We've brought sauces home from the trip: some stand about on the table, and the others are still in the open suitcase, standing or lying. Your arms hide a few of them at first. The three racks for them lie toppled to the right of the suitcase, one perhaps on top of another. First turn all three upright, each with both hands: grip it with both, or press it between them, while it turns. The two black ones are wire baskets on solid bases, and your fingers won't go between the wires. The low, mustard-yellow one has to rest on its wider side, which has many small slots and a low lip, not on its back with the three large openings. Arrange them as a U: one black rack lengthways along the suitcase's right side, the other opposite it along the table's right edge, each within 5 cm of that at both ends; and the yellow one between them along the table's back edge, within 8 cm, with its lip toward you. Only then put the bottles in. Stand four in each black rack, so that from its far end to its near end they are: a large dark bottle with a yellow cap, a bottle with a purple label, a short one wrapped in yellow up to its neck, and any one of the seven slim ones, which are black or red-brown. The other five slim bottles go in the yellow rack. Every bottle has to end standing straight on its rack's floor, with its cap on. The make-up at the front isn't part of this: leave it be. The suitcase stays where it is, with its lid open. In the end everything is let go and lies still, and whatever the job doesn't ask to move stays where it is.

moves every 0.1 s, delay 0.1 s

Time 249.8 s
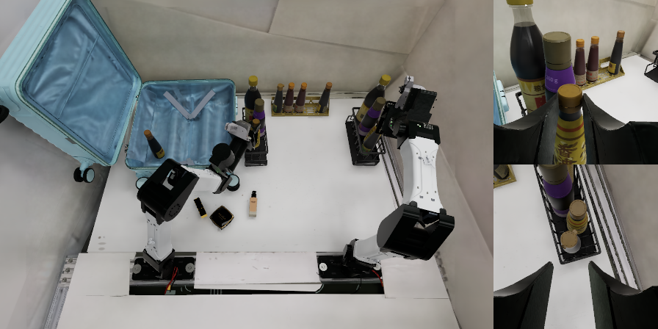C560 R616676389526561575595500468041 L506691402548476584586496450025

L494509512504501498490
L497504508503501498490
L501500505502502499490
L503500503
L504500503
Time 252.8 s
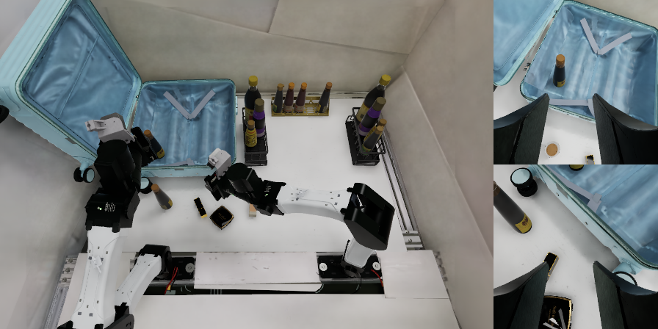C560 R465697351424533556561506579051 L420654354471525592592482534051

R405498476509477507500 L439512448467485497500
R423497479508480506500 L456516458470491496500
R439498482507483505500 L472517467475497496500
R464497487505489503500 L494516479482503496500
R479495492503493503500 L504513487488505497500
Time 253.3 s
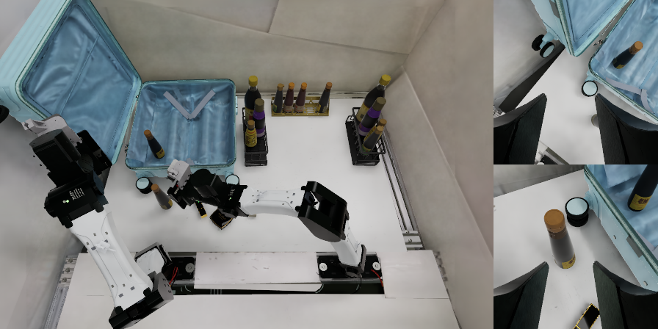C560 R436698344411525539540502592051 L395652338450550571579492561054

R488496494502496502500 L508511491493505498500
R491497495502497502500 L507507493496504500500
R491497496501498502500 L505505494497502500500
R491497496501498502500 L504504494497501500500
R492497496501498502500 L503505495497501500500
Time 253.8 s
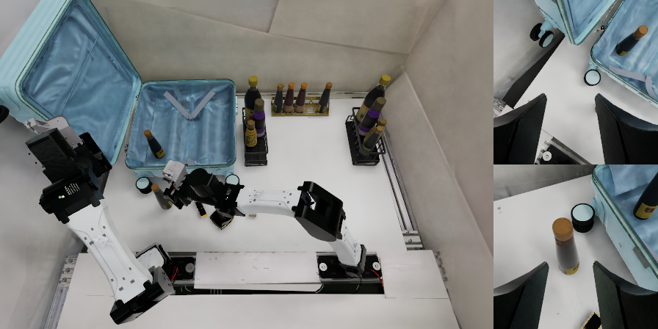C560 R434697343410523536537501593051 L396654337454556569581494558054

R494500496 L502504497
R497502498 L501502499
hold
hold
R500498501
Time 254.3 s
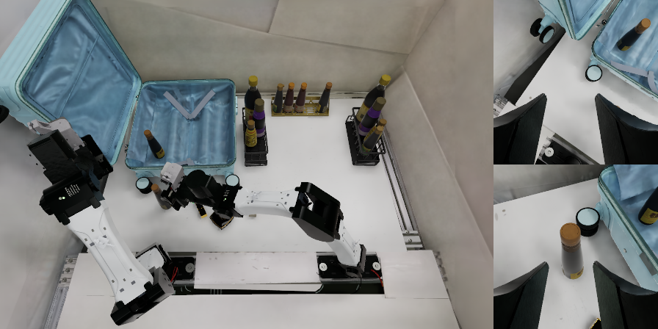C560 R432698342409522535536501593051 L396655335455557568581495558054

R500498501
hold
hold
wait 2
R492503504
R483507507
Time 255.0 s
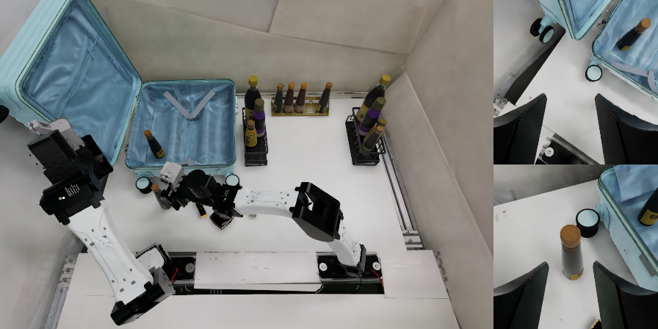C560 R431697342409522535536501593051 L396655335455557568581495558054

R475511510
R473518511
R477520509499500496500
R482518508498500496500
R492514505498500496500
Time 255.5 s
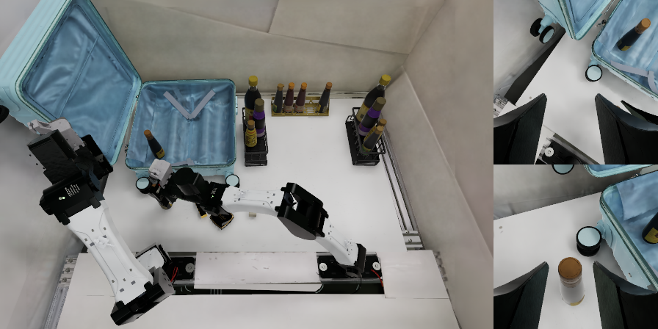C560 R421698346408518535536501593051 L396655335455557568581495558054

R498511502499500496500
R502509501499500496500
R503508501499500497500
R503508501499500497500
R503509501499500497500
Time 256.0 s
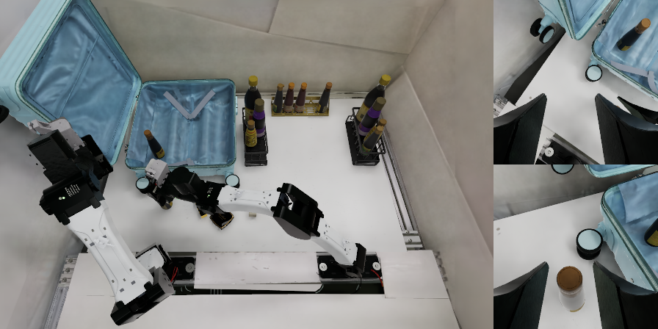C560 R419699346408519535536501593051 L396655335455557568581495558054

R503508501499500497460
R502508501499500497460
R502506501499500498460
R501505501499500498478
R501505500499500498478
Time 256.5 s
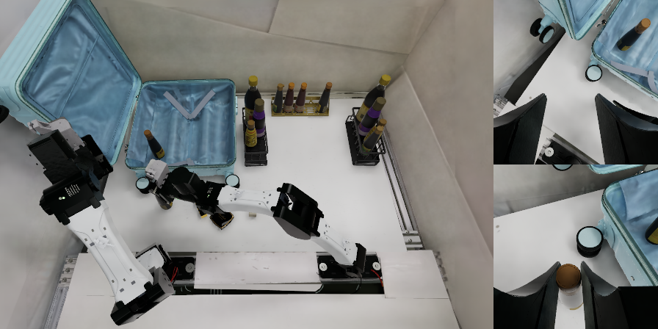C560 R419700346408520535535501594023 L396655335455557568581495558054

R501505499499500498478
R501505499
R501505500
R501504500
R501504500
R501488499
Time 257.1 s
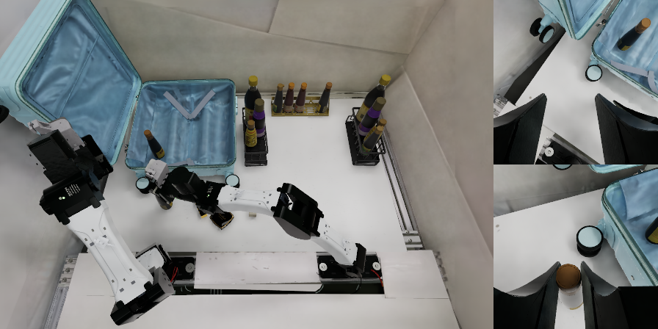C560 R419700346408521534535501594023 L396655335455558568581495558054

R501472499
R501460499
R500448500
R499448501502501506490
R497451502503501509490
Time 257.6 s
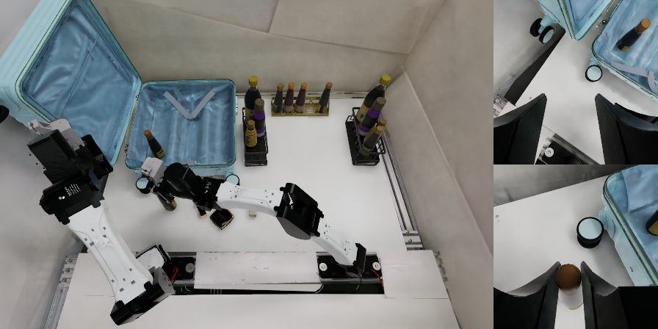C560 R420699346411530533535500594023 L396655335455557568581495558054

R497458502504501510490
R497458503504501511490
R495455504504501512490
R494454504505501513490
R494454504505501513490
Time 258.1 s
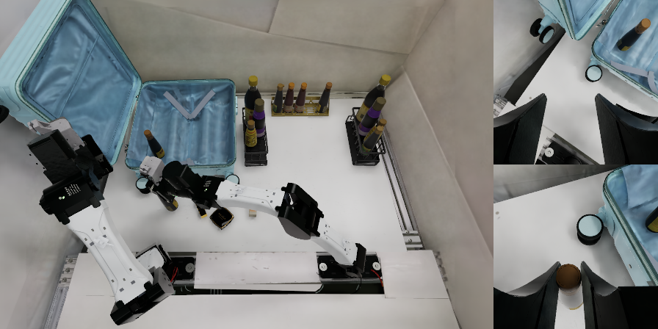C560 R420699345412533533535500594023 L396655335455557568581495558054

R494455503505501513490
R495457503504500512490
R497462502504500510490
R498468502503500508490
R499479500502500505490
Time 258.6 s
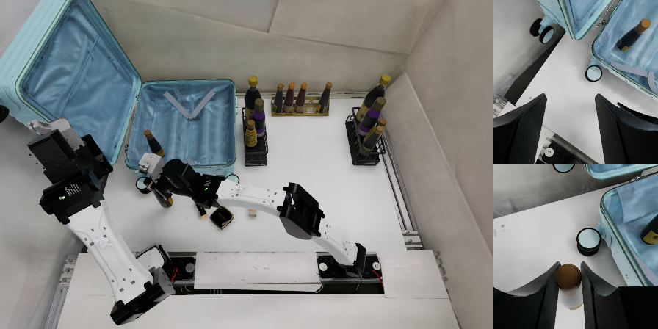C560 R419691346409525534535501594023 L396655335455557568581495558054

R499493500
R500507500
R501516500499500496490
R501517500498500496490
R501517500498500496490
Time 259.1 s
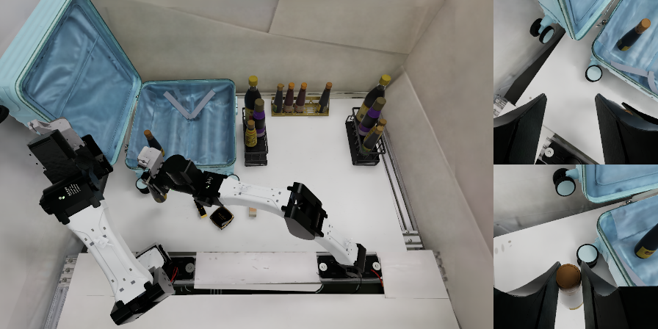C560 R419683346408518534535501594023 L396655335455557568581495558054

R501516500498500496490
R501516499499500496490
R500515499499500496490
R500514499499500497490
R500513501
R500511501
R500511501
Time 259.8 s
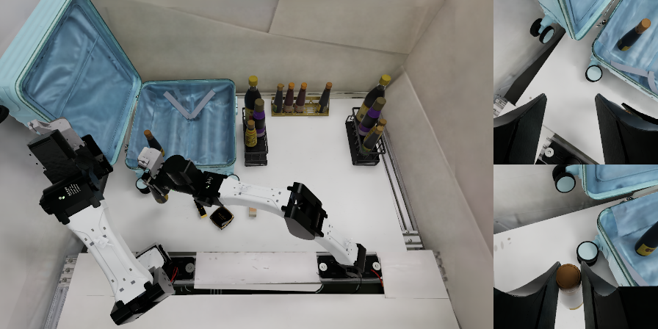C560 R419684346408520534535501594023 L396655335455557568581495558054

R500511500
R500510500
R499509500
R499506500
R499503500
hold
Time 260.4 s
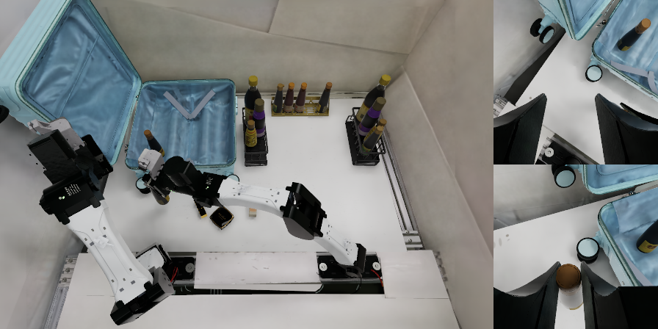C560 R419687346409522534535501594023 L396655335455557568581495558054

R500498501
R500498501
R500498501
hold
R500498500
R500498500
hold
R510490503500502500490 L503508510501502500500
R520482506500503500490 L505516520502504501500
R539464512500507501490 L511530539504509501500
R555437516501510503490 L513536552507510502500
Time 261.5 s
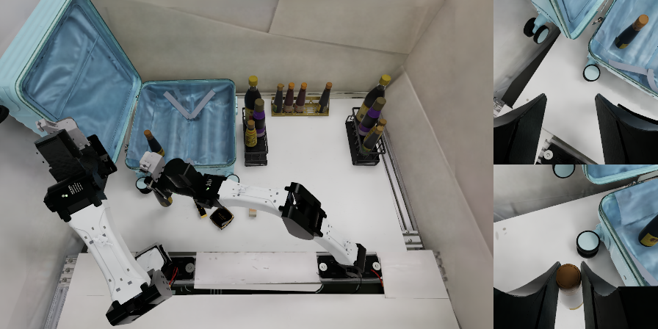C560 R421693346410526534535500593023 L398660339458559569584496554054

R567406523502513507490 L514538563510512503500
R572388527504514510490 L513536570513512504500
R574392526503514509490 L511533574515512505500
R575412522501514505490 L511531577516512505500
R574434519498513500490 L512529577517512504500
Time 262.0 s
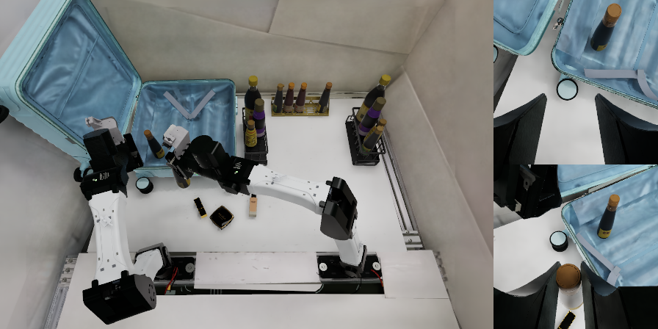C560 R443665355414520547548499588023 L405683360472557577593496537054

R573448518497513497490 L512525576517513504500
R574457522496514497490 L510515564517511504500
R576455525497516499490 L509505553516511504500
R580458533498518501490 L506492534514508503500
R583462538500520503490 L504484522511506503500
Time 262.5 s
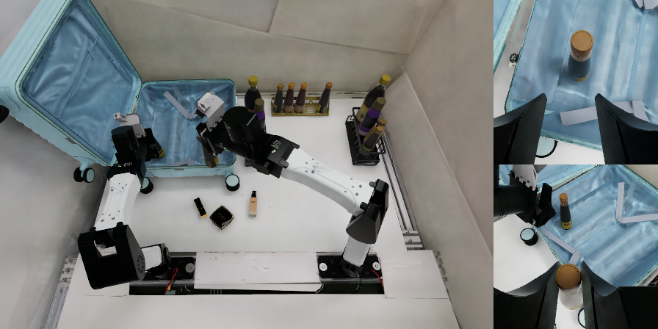C560 R468650366424524561562498578023 L409699382480550584597495526054

R584469542500521504490 L503485512508504502500
R583479544500522503490 L503490507505504502500
R581490544499521502490 L503493504503504501500
R578497544498521501490 L503495503502503501500
R577498543498520502490 L503497502
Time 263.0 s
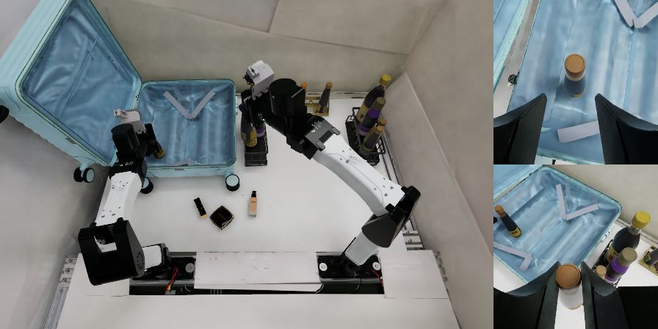C560 R500642386443522580581499558023 L409696386482543588597495523054

R576495542499520502490 L502498501
R576491541500520503490 L501498501
R575489541501519503490
R573489542501519503490
R571489545501519503490
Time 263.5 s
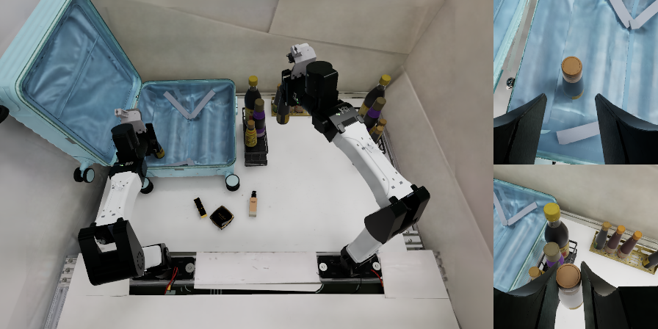C560 R531644406468523592594498533023 L410695386483542589598495521054

R568490548501519503490
R568493549500519503490
R568496548500519503490
R568496546500520502490
R556508541500517502490
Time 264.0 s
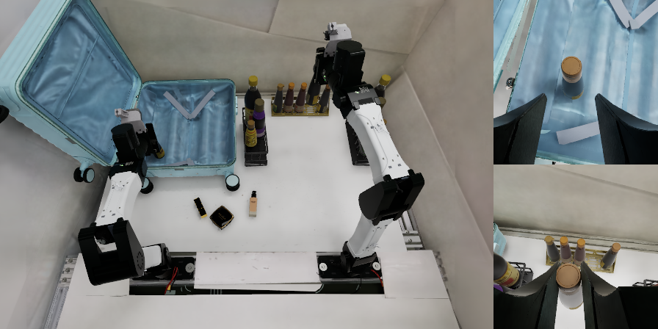C560 R560643427493522597600499508023 L410695386483542589598495521054

R544519536500514502490
R525542531500508503490
R512554532502505503490
R502567533504502503490
R500571536505502503490
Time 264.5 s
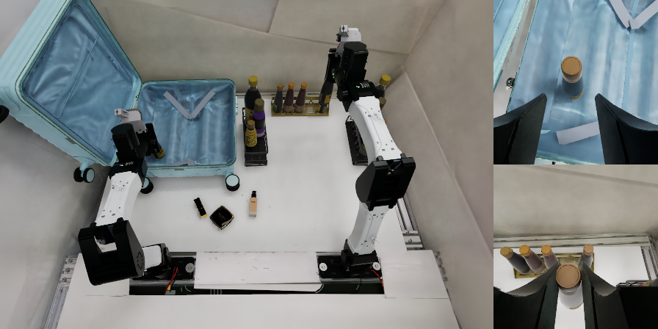C560 R573659440506526596600498494023 L410695386483542589598495521054

R500566537507502503490
R500557536508502503490
R501535529510502503490
R502518523510502503490
R502498515509502503490
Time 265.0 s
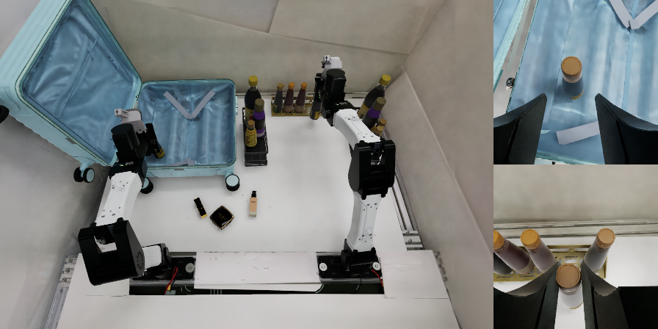C560 R572691450506529595600498494023 L410695386483542589598495521054

R503486510509502503490
R503484506507502503490
R503486504506502503490
R503490503504502503490
R504491502503502502490
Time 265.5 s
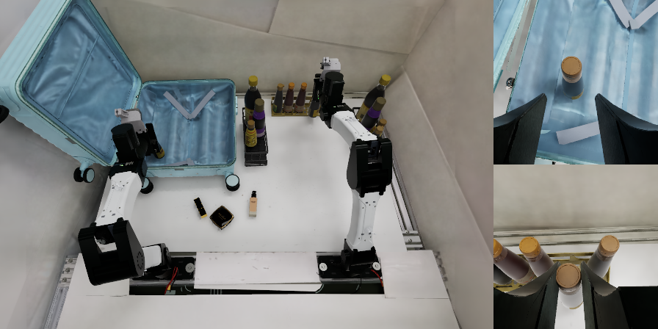C560 R572691453506524597600499494023 L410695386483542589598495521054

R503493502502501502490
R504494501
R502495501
R500495501
R499495500
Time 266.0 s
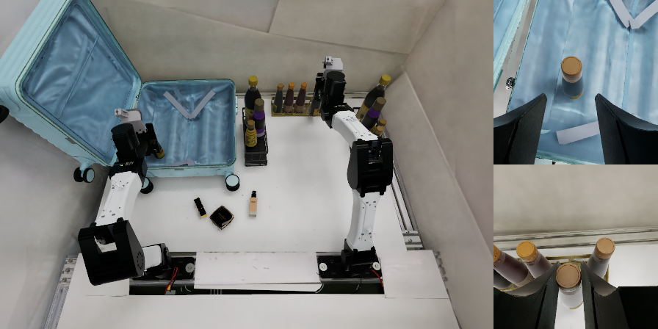C560 R573690453507523597600501493023 L410695386483542589598495521054

R498495500
R498495500
R498496500
R498496500
R498495500
R498496500
R498496500
R499496500
R499496500
R499496500
R499496500
R500496500
R500497500
R500498500
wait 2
R499500510 L499504509
R498501520501500500490 L497508517
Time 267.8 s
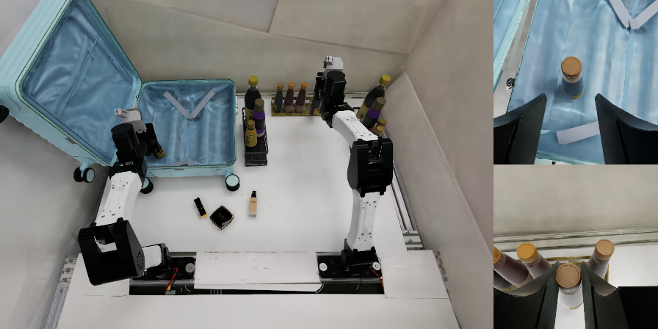C560 R573690453507522597600501492023 L410695387483542589598495521054

R497505529 L496513527
R497523533498500500490 L495515532
R498548524493500500490 L495511530
R499561515490500499490 L495504527504500500500
R500564506490500499490 L496497519505500501500
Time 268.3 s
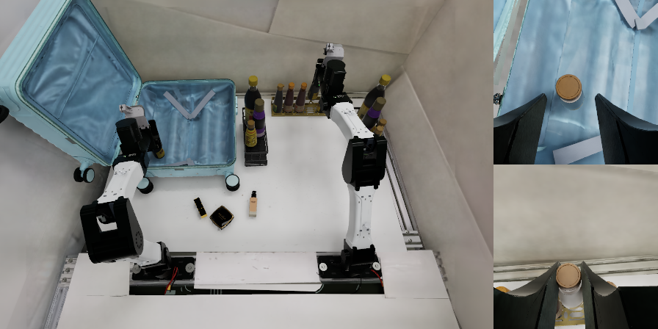C560 R572682463507512599600503493023 L409702395484546587598495521054

R500556503492500500490 L497494513505500501500
R500545501494500500490 L498495507504500501500
R500539501495500500490 L498496505503500500500
R500538500495500500490 L499497505
R500538500494500500490 L499498504
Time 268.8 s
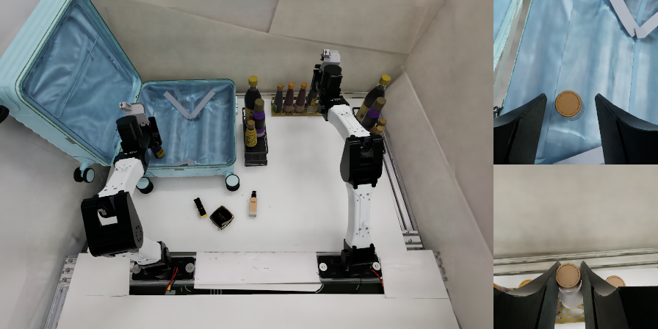C560 R572688464507515599600502493023 L408701398483544588598495521054

R500539500494500500490 L500500503501500500460
R500538500494500500490 L499500501501500500460
R500536500494500500490 L499501500500500500460
R500527499495500500490 L500501500500500500477
R500512499 L501501500500500500477
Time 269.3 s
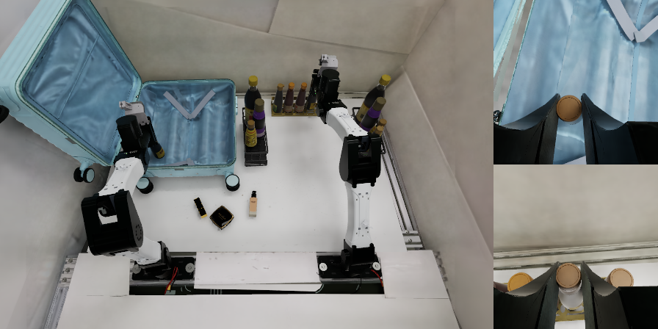C560 R572697465507519598600502493023 L408701399483542589598495521024

L501501500500500500477
R500499499499500500517
R500499499499500500517
R500499499499500500516
hold
